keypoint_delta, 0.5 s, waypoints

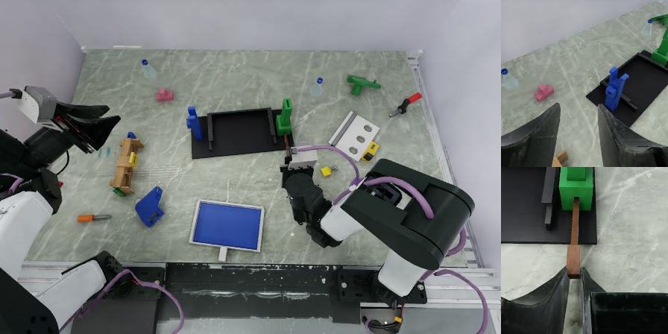R 109 689 314, -9 26 96, 99 -3 10, 12. L -302 490 334, 62 1 79, 79 -1 -62, 36. Camera 720, 0 92 39, 100 0 0

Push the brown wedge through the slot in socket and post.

R499500509511499502488500499 L500500500497500503504500497
